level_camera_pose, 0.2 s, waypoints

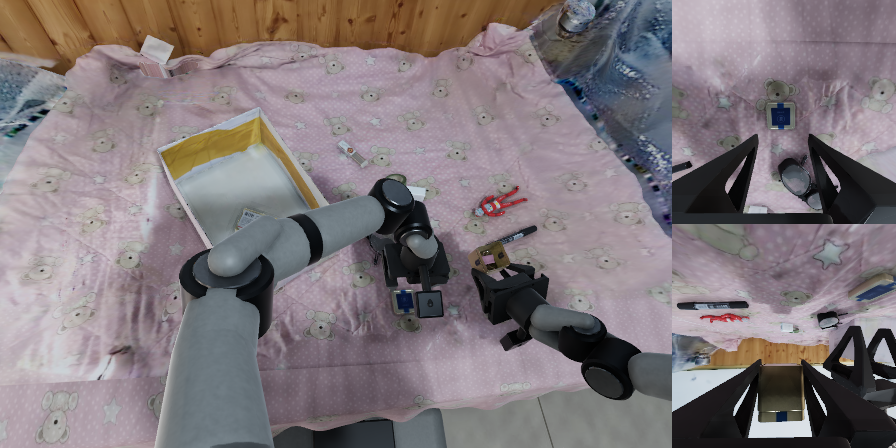R 318 741 277, -28 54 79, -94 0 -34, 47. L 181 786 262, 1 98 -21, -100 0 -8, 61. Camera 856, 5 90 44, 100 -6 0
R579685319472554579406500466047 L545697315501598479400500492061

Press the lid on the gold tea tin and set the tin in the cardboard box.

R579685319471554579406499466034 L546701314502598479400500491062
